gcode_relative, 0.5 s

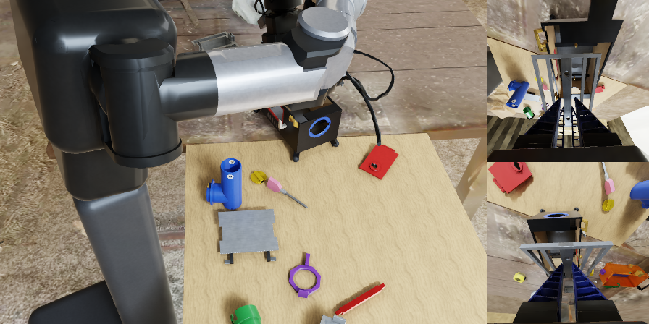R 444 47 200, 0 18 -98, -100 2 1, 18. L 445 86 197, -2 -34 -94, 100 -2 -1, 29. Camera -108 -718 895, 32 61 -73, 89 -46 0

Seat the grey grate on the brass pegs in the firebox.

T1 G91 G1 X0.0 Y0.0 Z0.0 A0.0 B0.0 C0.0 S0.0
T2 G91 G1 X0.0 Y-3.9 Z-7.1 A0.0 B0.0 C0.0 S28.1
